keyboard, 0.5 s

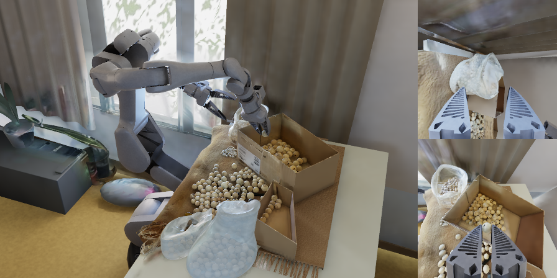R 234 1008 1525, 37 88 30, 84 -18 -51, 26. L 99 1058 1807, 88 37 -30, 34 -93 -15, 119. Camera 1232, 0 56 83, 100 0 0

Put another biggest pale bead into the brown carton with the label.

R> d87 f112 w51 i5 e15 l2 x3
